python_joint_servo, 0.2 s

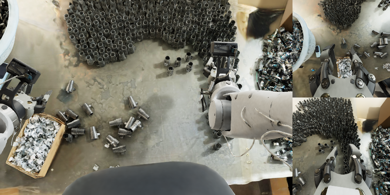R joints 48 -80 -84 -116 90 13 -48, 536 -260 175, 87 -11 -49, -11 -99 2, 31. L joints 77 -39 -93 -128 38 -5 -71, 448 275 241, 69 -25 -68, -49 -85 -20, 41. Camera 181 -8 935, 31 -2 -95, -6 -100 0
right.servo_j([0.841, -1.401, -1.463, -2.019, 1.567, 0.231, -0.834])
right.gripper.move(0.031)
left.servo_j([1.341, -0.683, -1.621, -2.231, 0.669, -0.087, -1.231])
left.gripper.move(0.041)

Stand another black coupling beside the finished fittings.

right.servo_j([0.938, -1.334, -1.590, -2.084, 1.362, 0.133, -0.790])
left.servo_j([1.266, -0.674, -1.504, -2.236, 0.708, -0.108, -1.261])
left.gripper.move(0.040)
